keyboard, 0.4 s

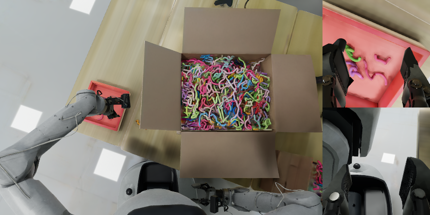R 168 1032 -259, -99 9 9, 9 0 100, 61. L -220 995 162, 30 95 6, 13 3 -99, 61. Camera 1123, 1 99 17, 100 -1 0

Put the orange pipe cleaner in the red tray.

L> d79 f70 s43 e23 j3
